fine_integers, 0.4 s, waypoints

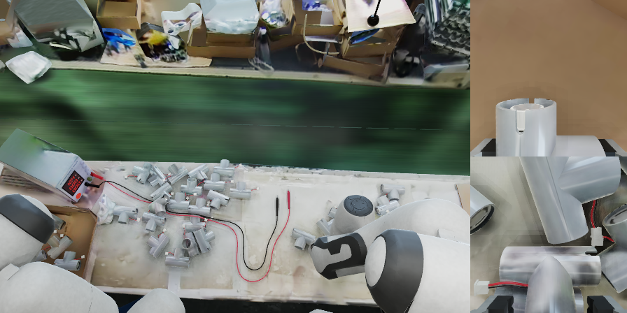R 262 -290 51, -20 -7 -98, 31 -95 0, 50. L 217 676 23, -1 0 -100, 86 50 -1, 55. Camera 57 17 1114, 44 2 -90, 3 -100 -1
26239,-28950,5097,30460,4881,-3328,5013,21672,67594,2347,-15614,-27192,133,5520

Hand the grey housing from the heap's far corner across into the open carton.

26221,-28965,4846,30445,4889,-3330,4153,21667,67717,2067,-15655,-27219,95,6941
